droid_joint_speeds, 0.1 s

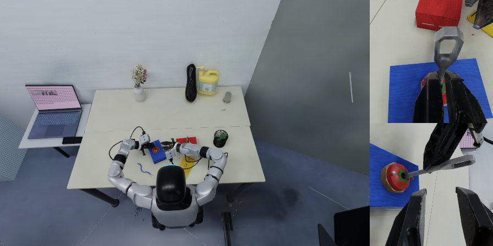R joints -85 -45 94 4 17 -11 -1, 330 73 145, 34 88 -34, 49 14 86, 24. L joints -67 67 -65 26 -55 5 -62, 345 135 115, 21 -77 -60, -96 -27 2, 5. Camera -195 -49 1213, 54 -1 -84, -5 -100 -1

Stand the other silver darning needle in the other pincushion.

[0.00, 0.00, 0.00, 0.00, 0.00, 0.00, 0.00, 0.71, 0.04, -0.04, -0.01, 0.07, 0.02, -0.06, -0.01, 1.00]
